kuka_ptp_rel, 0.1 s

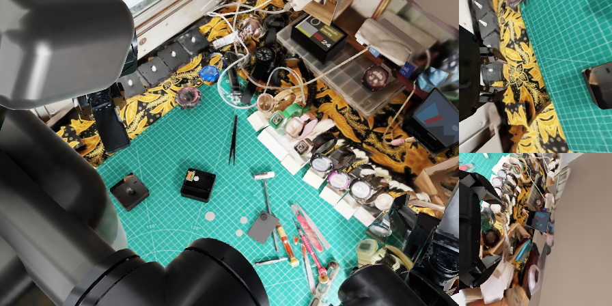R joints 11 -10 -15 -115 7 46 35, 462 -330 153, 79 22 -57, 26 -97 -2, 107. L joints 91 156 22 -115 48 51 4, 273 298 20, 12 25 -96, -90 43 0, 52. Camera -15 -304 1011, 34 31 -89, 67 -75 0

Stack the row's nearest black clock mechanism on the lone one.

L: PTP_REL {A1 -1.58, A2 -0.24, A3 0.26, A4 -2.14, A5 0.87, A6 0.87, A7 0.06}
L: GRIP(10.6)
